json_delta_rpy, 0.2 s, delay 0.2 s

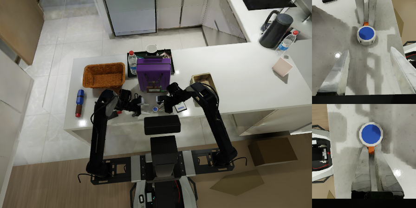R 358 -26 14, 6 63 -78, 100 -7 2, 8. L 357 59 36, -2 -87 -50, -100 2 0, 61. Camera -141 27 1065, 46 -3 -89, -10 -100 -2

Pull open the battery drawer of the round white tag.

{"right": {"grip": 0.00}, "left": {"position": {"x": 0.0, "y": -1.5, "z": 0.9}, "rotation": {"roll": 0.0, "pitch": 0.1, "yaw": -0.3}, "grip": 0.60}}
